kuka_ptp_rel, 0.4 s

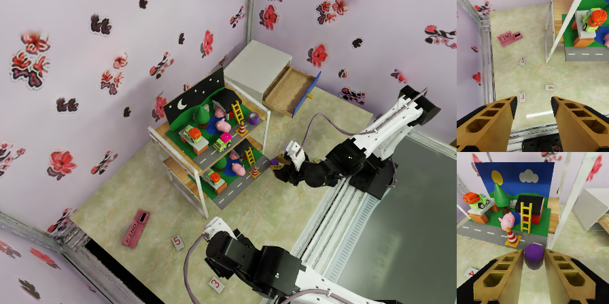R joints 69 87 61 -20 55 39, 264 -6 205, 90 8 -42, 9 -100 1, 28. L joints 10 58 69 -68 13 18, 240 315 251, 56 -10 -82, -17 -98 0, 52. Camera 119 448 1024, 31 -42 -86, -81 -59 0

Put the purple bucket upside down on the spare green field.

R: PTP_REL {A1 -1.55, A2 1.24, A3 -1.92, A4 9.07, A5 0.17, A6 -4.37}
R: GRIP(17.3)
